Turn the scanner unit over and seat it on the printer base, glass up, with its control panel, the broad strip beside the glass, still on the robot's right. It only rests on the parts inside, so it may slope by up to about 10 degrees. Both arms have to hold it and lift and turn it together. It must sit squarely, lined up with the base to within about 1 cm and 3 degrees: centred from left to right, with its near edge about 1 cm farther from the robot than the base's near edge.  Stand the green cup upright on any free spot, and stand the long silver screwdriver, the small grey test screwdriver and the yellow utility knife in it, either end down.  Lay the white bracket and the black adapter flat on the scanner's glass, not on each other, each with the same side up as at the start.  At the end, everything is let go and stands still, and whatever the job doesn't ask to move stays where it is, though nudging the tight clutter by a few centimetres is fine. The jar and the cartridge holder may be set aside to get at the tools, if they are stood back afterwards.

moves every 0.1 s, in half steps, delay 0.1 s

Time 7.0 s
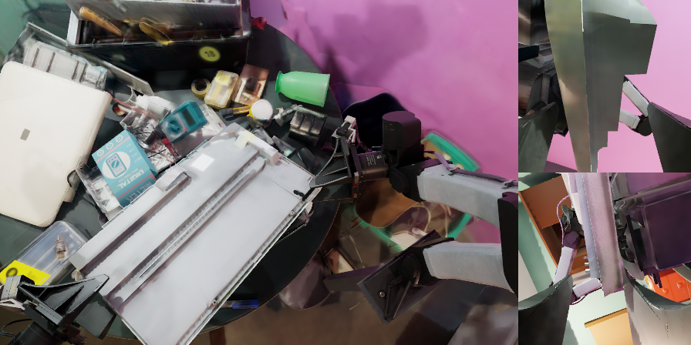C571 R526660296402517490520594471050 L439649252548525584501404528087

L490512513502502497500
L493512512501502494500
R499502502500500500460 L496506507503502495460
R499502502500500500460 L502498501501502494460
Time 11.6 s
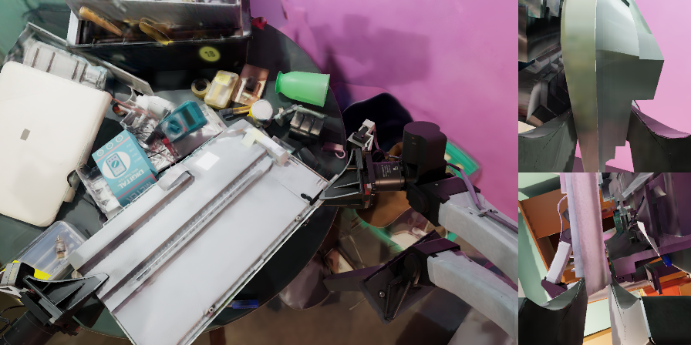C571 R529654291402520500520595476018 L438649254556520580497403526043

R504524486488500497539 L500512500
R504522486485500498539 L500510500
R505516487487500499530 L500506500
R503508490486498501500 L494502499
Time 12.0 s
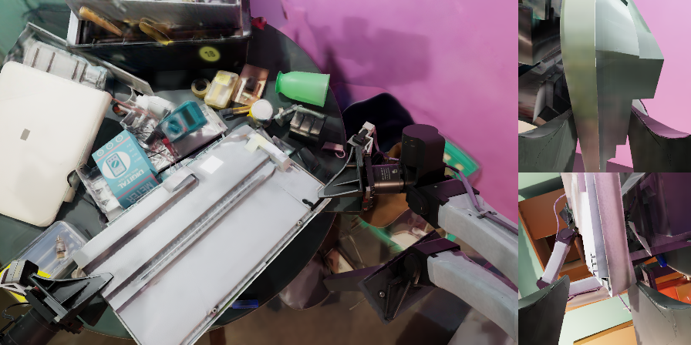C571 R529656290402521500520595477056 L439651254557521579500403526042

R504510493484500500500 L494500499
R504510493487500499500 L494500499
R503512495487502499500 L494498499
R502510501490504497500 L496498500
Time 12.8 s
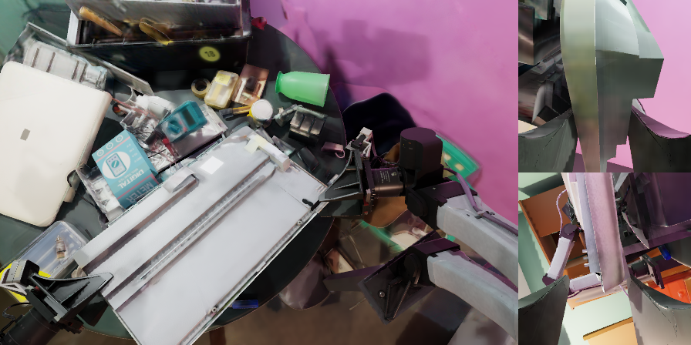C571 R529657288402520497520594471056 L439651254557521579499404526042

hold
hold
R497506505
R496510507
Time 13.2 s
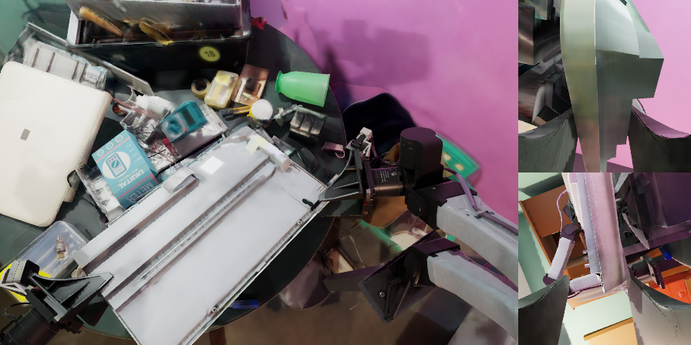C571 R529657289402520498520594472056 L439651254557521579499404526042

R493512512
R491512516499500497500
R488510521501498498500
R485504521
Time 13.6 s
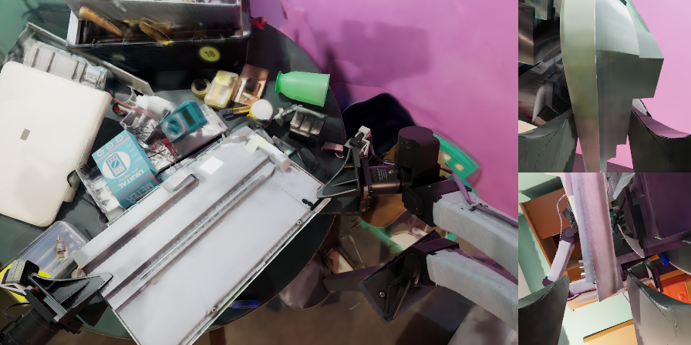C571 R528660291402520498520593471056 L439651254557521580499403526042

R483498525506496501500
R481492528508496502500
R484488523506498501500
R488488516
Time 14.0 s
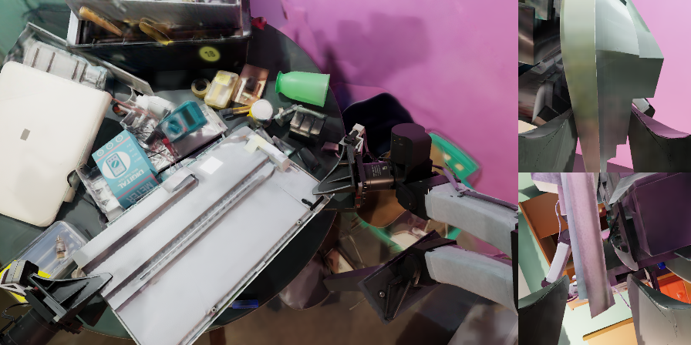C571 R527661293402520497520594471056 L438651254557521580499403526042

R492486514506498501500
R493486512506498501500
R493486512507498500500
R491486511507498500500
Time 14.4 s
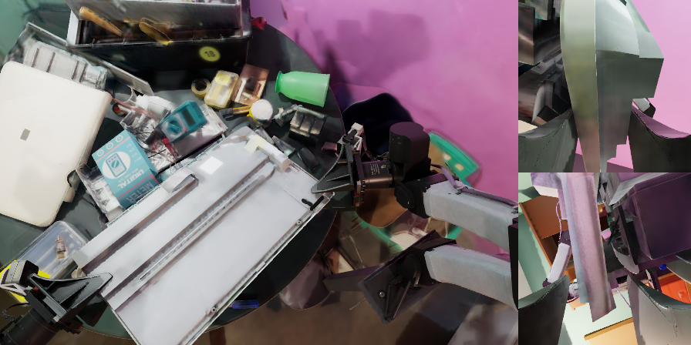C571 R526661294402520496520593471056 L438651254557521580499403526042

R493490508507498500500
R497496505506500501500
hold
hold
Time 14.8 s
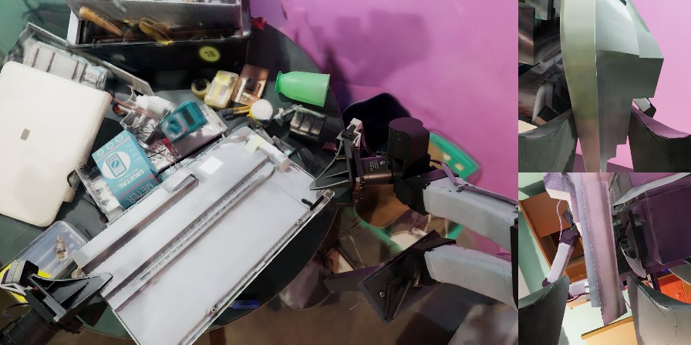C571 R525659295402519496520595474056 L438651254557521580499403526042

hold
hold
R501502498498500499460
R501502498498500499460
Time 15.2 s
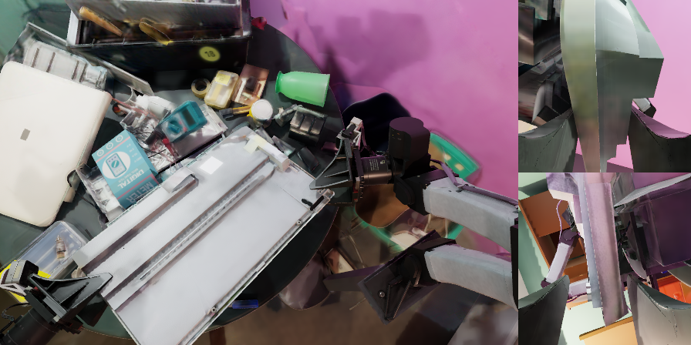C571 R525660295402520497520594474033 L438651254557521580498403526042

R501500498500500500461
R499496497501498503475
R499496497499498502475
R500498496499498502475
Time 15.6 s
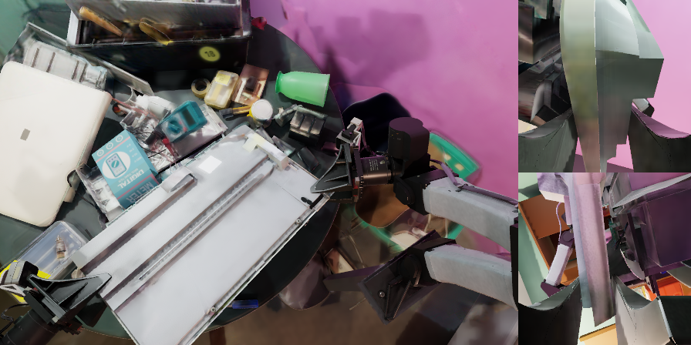C571 R525660295402520497520594474026 L438650254557520580498403526042

R500498496
R500498496
R500498496
R500498496
R500498496
R500498496
R500498496
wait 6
R499482502508498502490 L497502505503500502490
R498468503515496502490 L494500510505502503490
R498460503524492507490 L491492516509502508490
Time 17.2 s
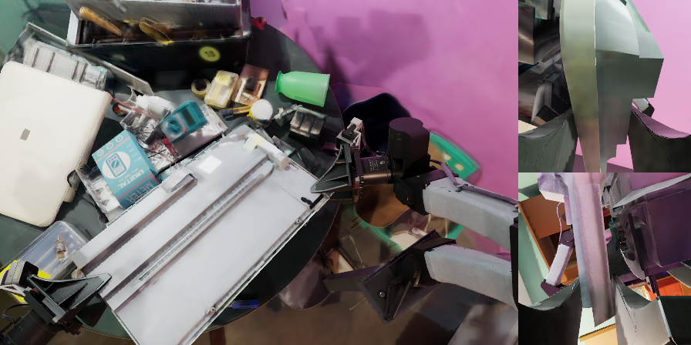C571 R526660294402520497520594472026 L438651254557520580497403525042

R495454509535488511490 L489486519517502515490
R493454508544484516490 L487480522521500519490
R495456501547482518490 L485478521522498522490
R487464506551476520490 L481464528525498529490
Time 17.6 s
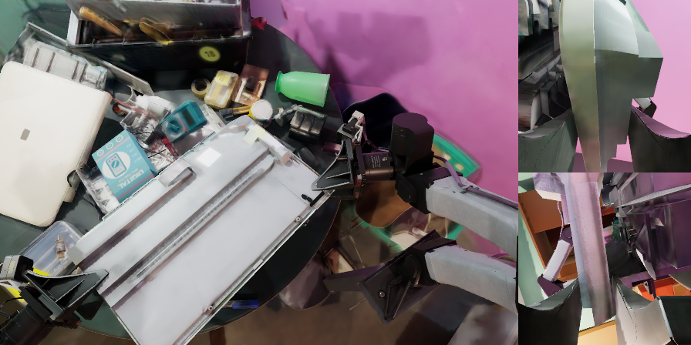C571 R525655296401515496516598488026 L437647257558511580504401510043

R482470515557472522490 L476448537530498536490
R472478528561468522490 L472432548535500544490
R467480536567466523490 L469418556539500548490
R463480543574466525490 L464404565543502553490
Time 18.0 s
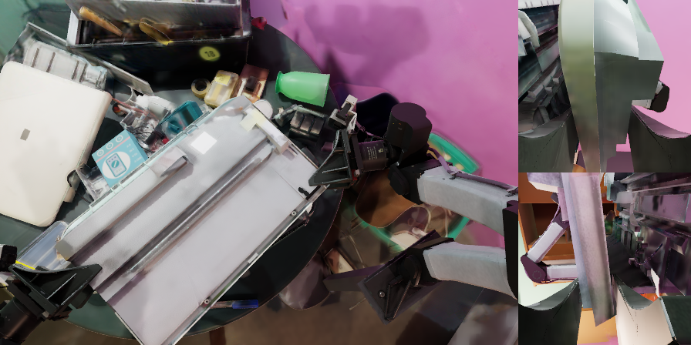C571 R522653299401508486507599510028 L435641261561505579518402492043

R461478547578470525473 L464398569545504554490
R459478555582476527472 L465406568545504554490
R455480564586482527471 L466414566545504554490
R453480572586490527471 L468422562547500555490
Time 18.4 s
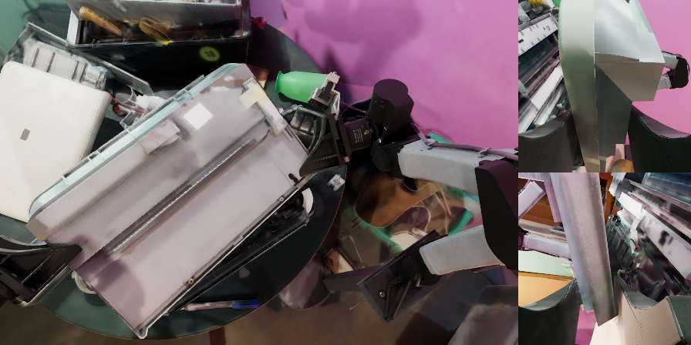C571 R517650304405503469490591539030 L431626268566502575539413468043

R450480577588496528490 L468426562548498556490
R449482584588500531490 L470430559548496556490
R446480591588504531490 L469438561548492556490
R446480596588508531490 L468448558548490556490
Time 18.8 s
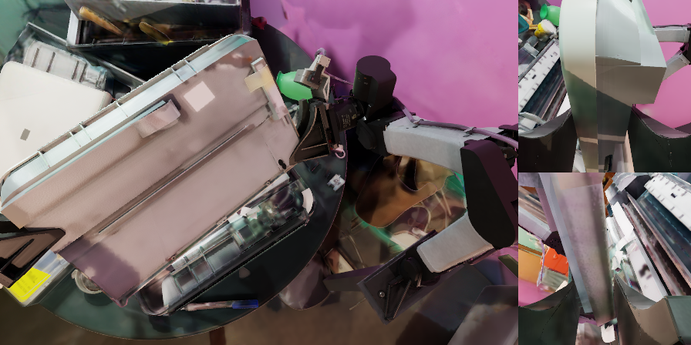C571 R510648311408501460471568568029 L430614274572500570555439443043

R445480598587510533490 L468456555548488556490
R448480597589512534490 L468466551552488558490
R449480595587512533490 L470472547553486559490
R452478590583512532490 L470480540555486560490
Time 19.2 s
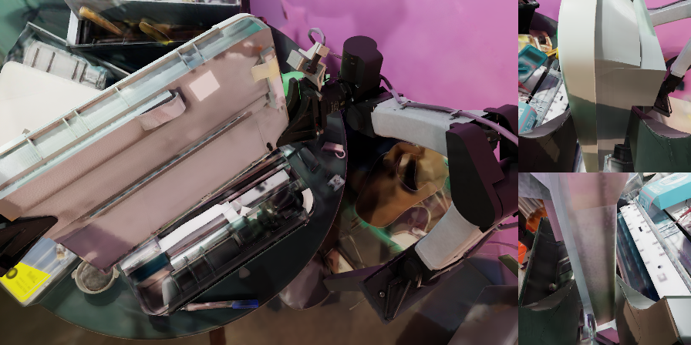C571 R505647321409501459462535585029 L429609278573499568564469430044

R453476588583512532490 L471486534553484559490
R454476582583510532490 L477490524555484560490
R456476579581510531490 L483492513555484560490
R458476572581510531490 L490500501557482561490
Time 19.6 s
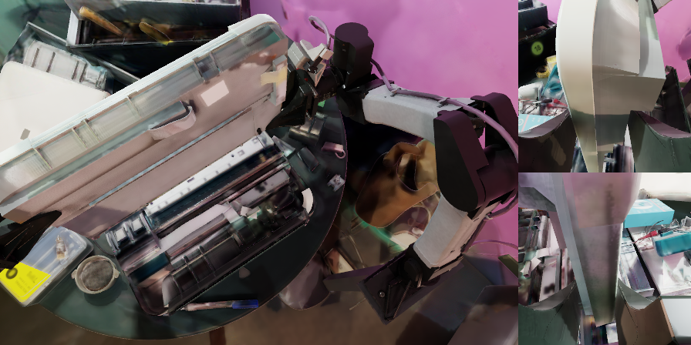C571 R501647329409501459459503591027 L429610279574499567567500426046

R461478567581510531490 L495510493555482560490
R464480562580510530490 L496524486552480558490
R466482559580510530490 L496534484548480556490
R469482553580512530490 L495546481547478555490
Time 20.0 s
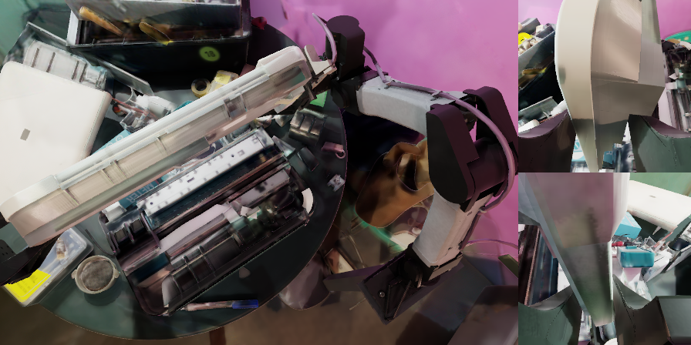C571 R497648335409501459461464585025 L434613274574499567560544434047

R472482548580512530490 L491556481547478555490
R476486541578512529490 L490566478545476554490
R478492534573510529490 L490574478542476550490
R483498525572510528490 L489582475537474547490
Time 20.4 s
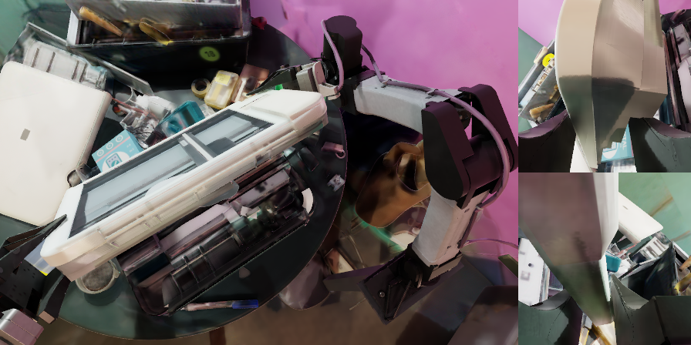C571 R495647338408501460470432567024 L438620268574499567545575451046

R489508515565510524490 L489588475532474544490
R496516507561512522490 L489596475530474543490
R500514504565512524490 L490598478531474546490
R505520499566512525490 L490610478533474547490
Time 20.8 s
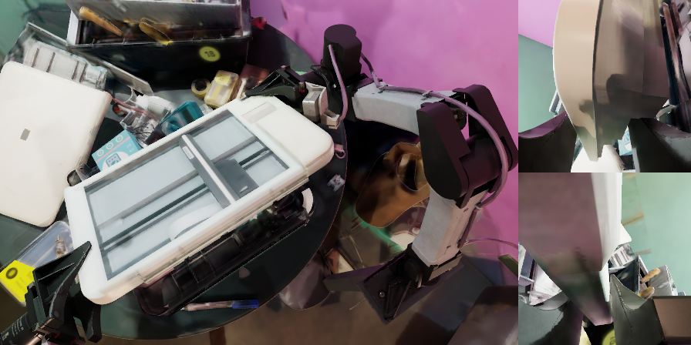C571 R495650337408500460483409538023 L442636260572499570525594475044

R507526495566512525490 L490614478532474549490
R509528496556514519490 L488602486523474539490
R506530501545516515490 L484592495516476532490
R501522510528516507490 L478562506505478519490
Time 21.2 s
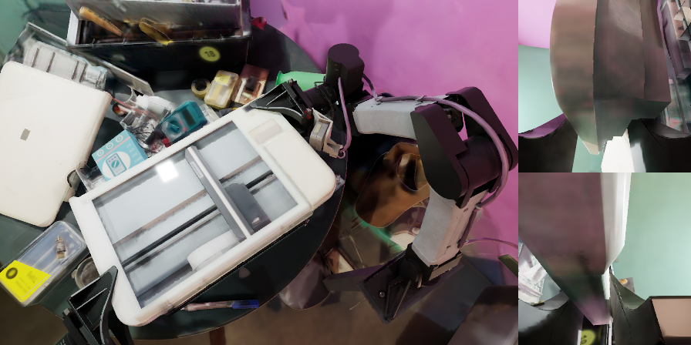C571 R498654333408500460495401511022 L445650255569500572505600495043

R497514517515516502490 L475540511498480508490
R494512522505516499490 L470526515490480501490
R494514522500516496490 L472522516486482496490
R494516522497516494490 L472520516487482495490
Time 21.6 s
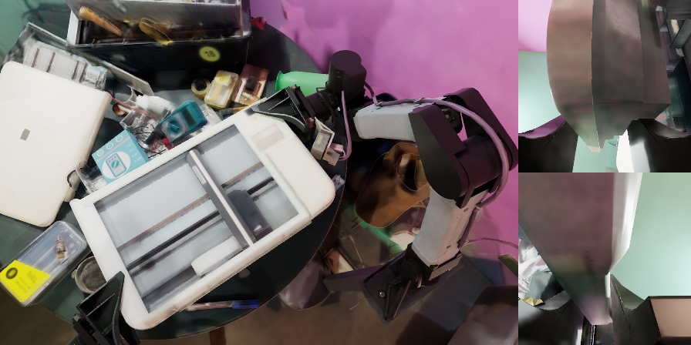C571 R498654332408500460498400506022 L445653254568501573501600499042

R493512524497516494490 L472514516487482495490
R493506524500514496490 L472512516487482495490
R494504522500512496490 L475512515488482497490
R494502522502512497490 L475510515489484498490
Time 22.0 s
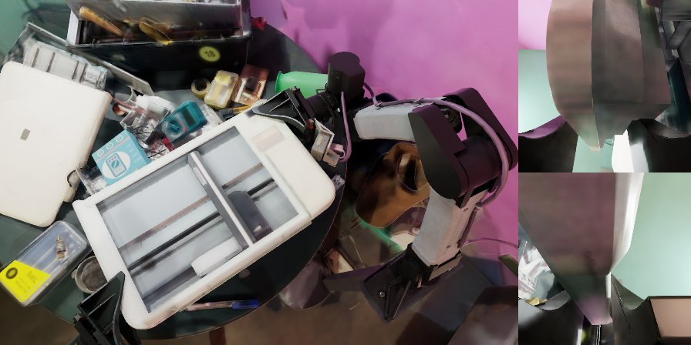C571 R498656332408500460496400509022 L445653254568500573503600496042

R494498522505512499490 L475508515493484500490
R493492524507512500490 L475502515495484504490
R494494522505512499490 L476504514495486501490
R493500519504512498490 L479506513493486500490
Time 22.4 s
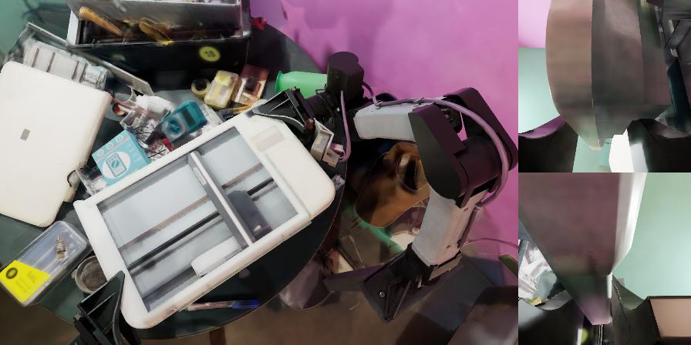C571 R498656333408500461496400509022 L444653255567501574503600496042

R495498520504512498490 L480506511495488501490
R496498519505510499490 L483502509496490500490
R497496517504510500490 L490502506497492501490
R497496517506508501490 L493502505497494501490
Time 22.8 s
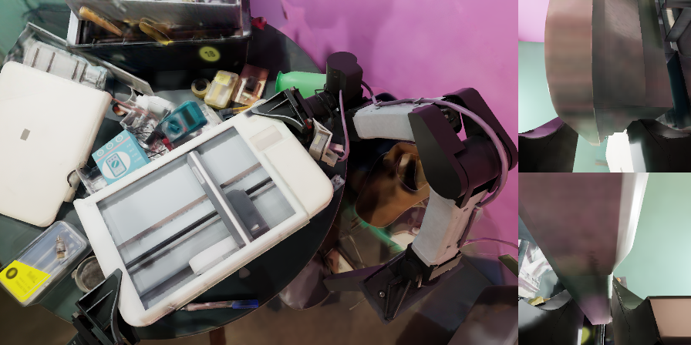C571 R497655333408501462496400508021 L442653256564503577502600495042

R499500513501508498490 L498504499
R502506513499508497490 L501508498
R502504513503506499490 L502506497
R502500513504506500490 L504504498
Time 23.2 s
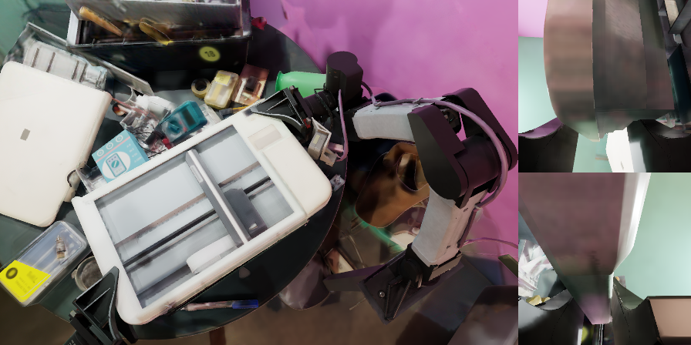C571 R497655333407501462495401509021 L442654256563503578503600493042

R500500512504506500490 L504504498
R500500512504506500490 L504504498
R500500512503506499490 L502504497
R501500510503506499490 L504504498
R501500510503506499490 L504504498
R499498509 L505504496
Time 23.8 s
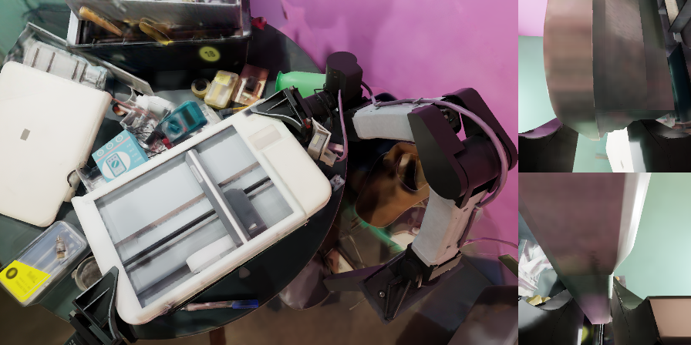C571 R497656333407501462495400509021 L442654256563504578502600493042

R499498509 L505504496
R498498508 L505504496
R499498509 L505502496
R499498509 L506502497
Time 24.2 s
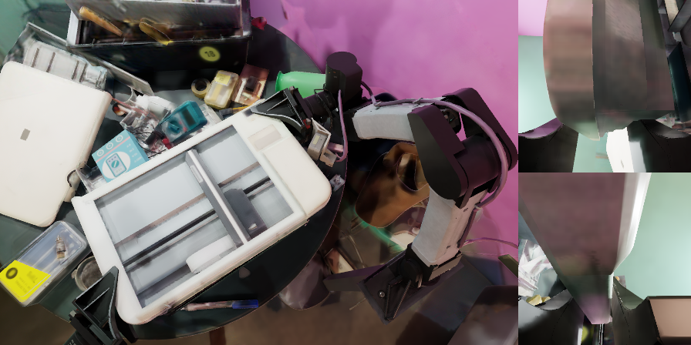C571 R497656333407501462495400509021 L442654256562504578502600494042

R498498508 L506502497
R498498508 L504502498
R498498508 L504502498
R499498509 L504502498
R495510509 L505510496
R491520511498504499490 L506516494
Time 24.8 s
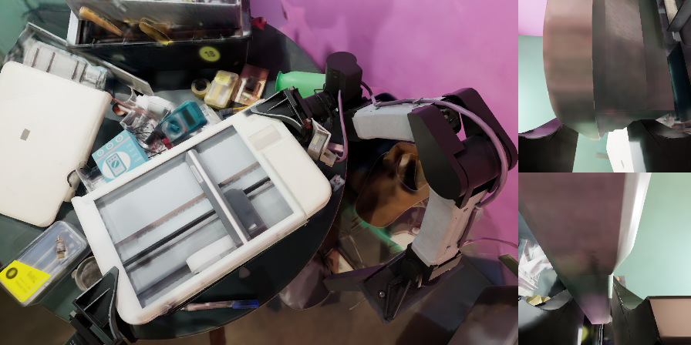C571 R497655333407501462496400507021 L441654256562504579501600494042

R489530510 L505522491498500496490
R491542511491504495490 L507526492493502491490
R494548510490504494490 L507530495493502489490
R496544511491504495490 L506528497494504490490
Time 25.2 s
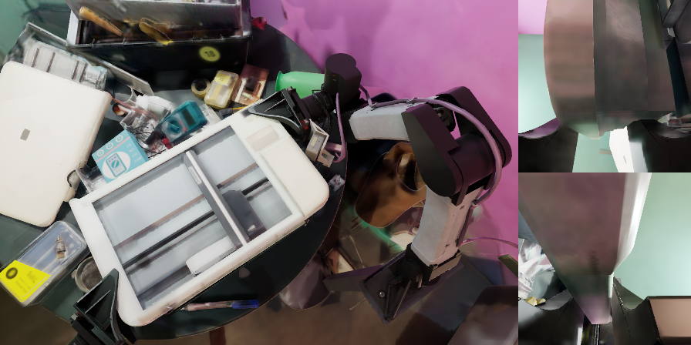C571 R496656333408501461497400505021 L441656256560504580499600495042

R496542511491504495490 L506526497494504490490
R497542512491504495490 L506524497493504491490
R498542511491504495490 L506524497493504491490
R497540510493504496490 L506522497495504493490
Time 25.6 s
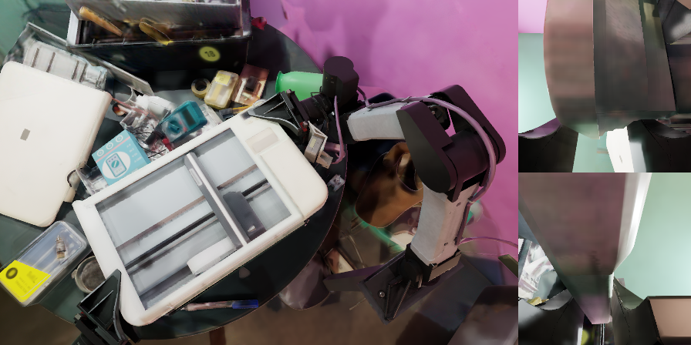C571 R496659333408501461497400506021 L441658256560504580500600495042

R497532510493504496490 L506518497495504493490
R498528511493506496490 L506514497495504493490
R499528509493506496490 L506514497495504493490
R499528509493504496490 L506514497495504493490
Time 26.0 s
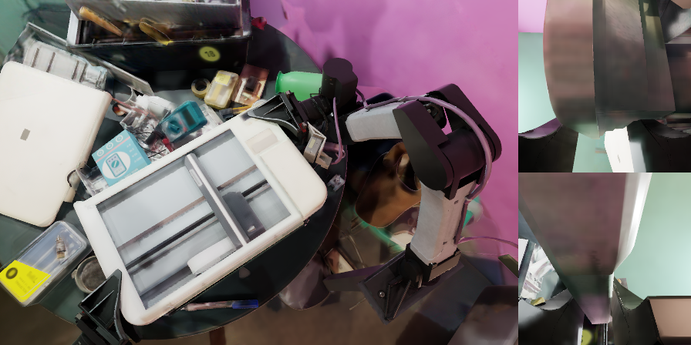C571 R495660333408501461497400507021 L441659256560504580500600495042

R499528509494506494490 L508514498495506493490
R499526509496506495490 L508512498497506494490
R499516509 L506506497
R499508509 L506504497
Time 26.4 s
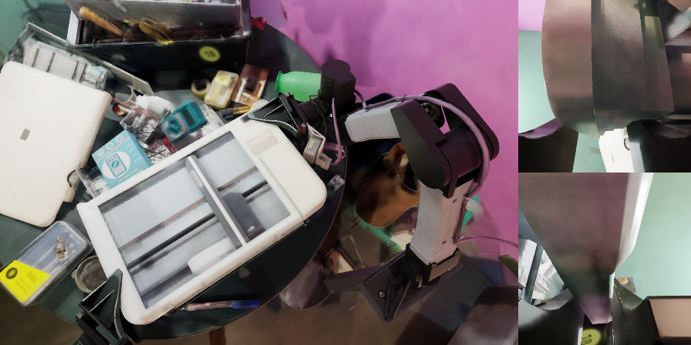C571 R495662333408501461495401510021 L441660256560504580503600492042

R499508509 L508504498
R498508508 L506502497
R498508508 L506504497
R499508509 L506504497
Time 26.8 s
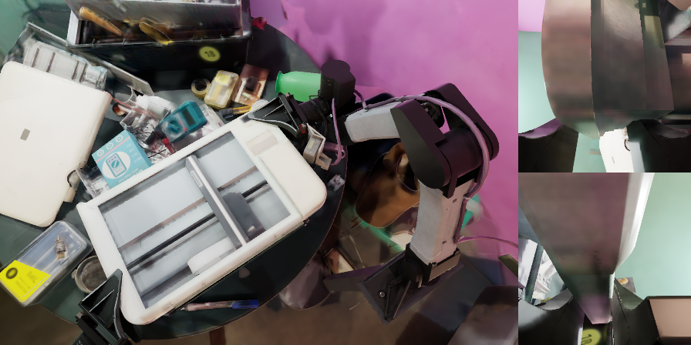C571 R495662333408501461495401510021 L441660256561504579503600493042

R499506509 L506504497
R498506508 L506504497
R498506508 L506504497
R498506508 L506504497
R498504508 L506504497
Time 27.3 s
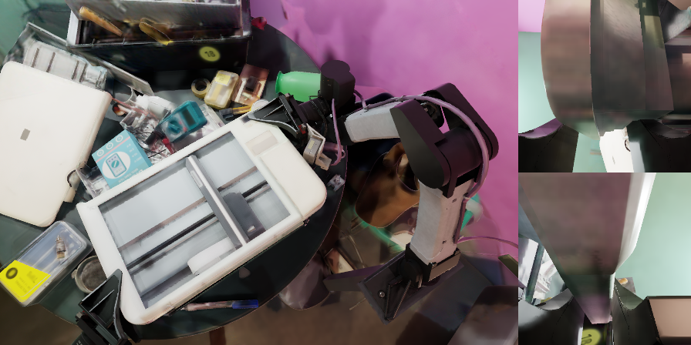C571 R495663333408501461495401509021 L441660256561504579503600493042

R498504508 L506504497
R498504508 L506504497
R500502504500502500490 L504502498500502500490
R500500500500500500490 L500500500
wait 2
R500500500498500499523 L500500500502498501516
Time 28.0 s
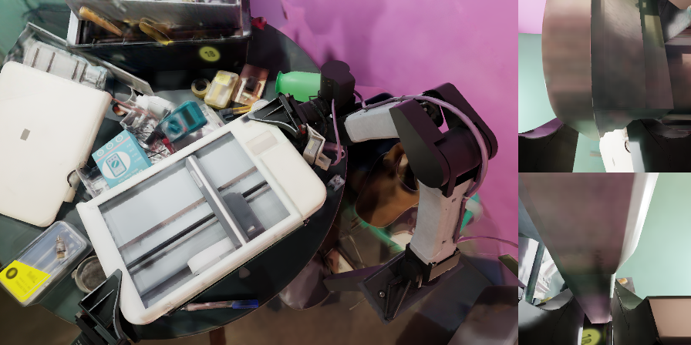C571 R495663334407501462495400508022 L441660256562504579503600493042

R500500500498500499523 L500500500500498500516
R500498496498498499520 L501504498498498499514
R504498461490480501500
R504494446489472503500 L498492503
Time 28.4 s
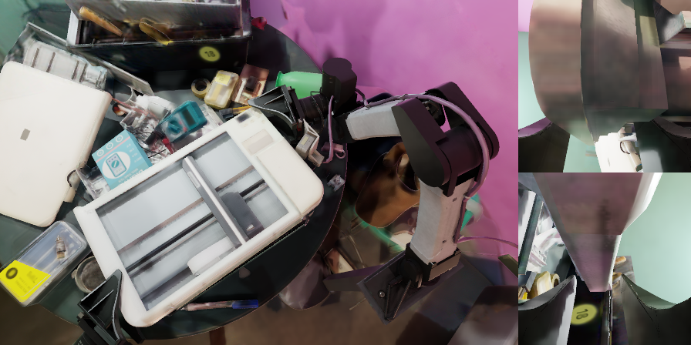C571 R495664341403505475494400505043 L441661255562504579505599491057

R502490445490470506500 L498492503
R504486446491472507500 L498494503
R522484459494482506500 L478494490501488503500
R543490470489492503500 L459492476501478503500
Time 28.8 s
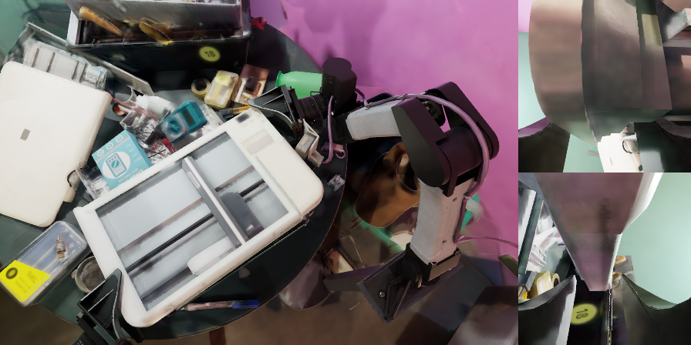C571 R496664341404505474494400505043 L441660255561504579504600492057

R565470480492500502500 L431476460501464503500
R576450489492504502500 L414464452500456504500
R568432491492506502500 L415448450499454506512
R550432485490502501500 L422438455500456512512
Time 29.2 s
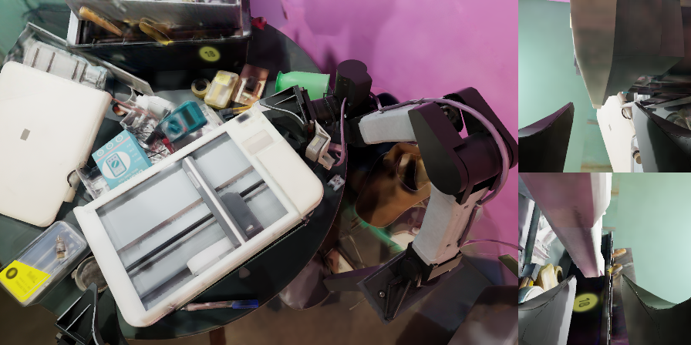C571 R505656341402504482494400507043 L429656247539506592510599490065

R533460480474504494500 L425430458501456519525
R523480481462510489500 L422426459500454521518
R523494484446520485500 L427430462499458522510
R525502485433526479500 L435438464498462520500
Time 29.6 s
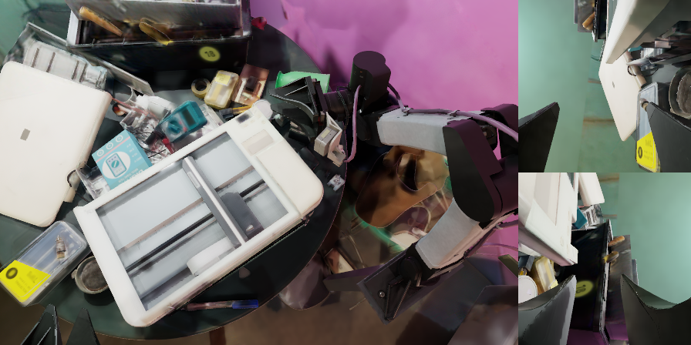C571 R507653340401508489490403522043 L420649240520509598509599489086

R533508482422532480500 L452454479497476517500
R536508477419538480500 L468466491500486516500
R540518468411540482500 L479474497501492514500
R541522461408542483500 L483476497502494513500
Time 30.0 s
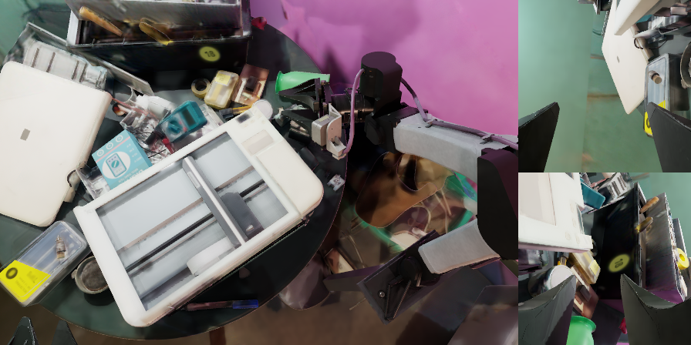C571 R513654338403521507487422561043 L416646238510512599507599487086

R544528456406544487500 L485478498501496510500
R544532452407546489500 L487480499502498508500
R543536446408548490500 L489482498502498508500
R541538443409550493500 L494490499
